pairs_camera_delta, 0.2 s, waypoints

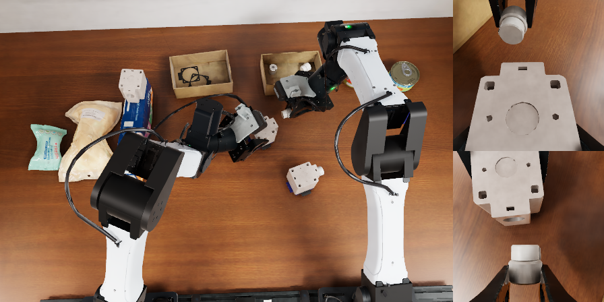R 162 -99 932, -48 50 72, -32 -87 38, 21. L 81 -45 944, 80 -16 57, 42 84 -35, 54. Camera 900, -1 -36 -93

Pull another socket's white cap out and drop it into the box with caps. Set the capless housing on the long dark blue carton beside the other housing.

R: position x=+7 y=-44 z=-32 rotation rx=+1.8 ry=+3.5 rz=+14.7 grip=-12 | L: position x=+0 y=+0 z=+0 grip=-14
